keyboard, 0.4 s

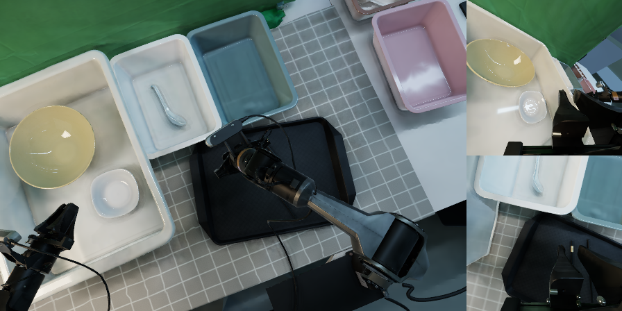R 7 862 169, -22 93 30, 81 0 58, 31. L -351 755 25, 27 34 90, 80 -60 -1, 22. Camera 982, 0 98 19, 100 0 0

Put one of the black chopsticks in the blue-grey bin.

R> d42 f14 s34
